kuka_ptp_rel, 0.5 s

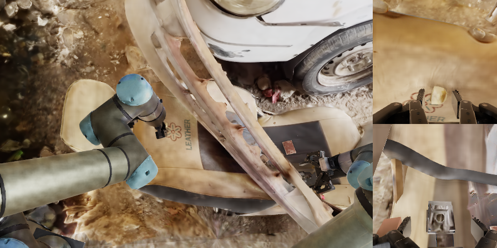R joints 56 -48 107 -127 -73 34, 512 -418 256, -14 46 -88, 94 33 2, 87. L joints 52 -78 124 -150 -87 25, 497 130 444, 21 -9 -97, 87 48 15, 42. Camera 140 -53 1259, 42 12 -90, 27 -96 0

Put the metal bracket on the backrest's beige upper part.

R: PTP_REL {A1 0.42, A2 1.46, A3 0.61, A4 -2.18, A5 0.16, A6 0.41}
R: GRIP(87.6)
L: PTP_REL {A1 -0.37, A2 -1.11, A3 -1.10, A4 2.32, A5 -0.02, A6 -0.39}
L: GRIP(42.9)
